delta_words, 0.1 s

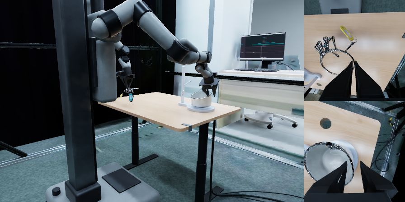R 354 218 1199, 29 90 32, 83 -8 -55, 35. L -165 206 1400, 5 99 -11, -66 12 74, 6. Camera 316, 0 21 98, 100 0 0

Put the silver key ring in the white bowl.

R left 5 near 2 tipleft 1 open 1 L right 15 up 19 near 10 tipnear 1 ccw 5 close 6
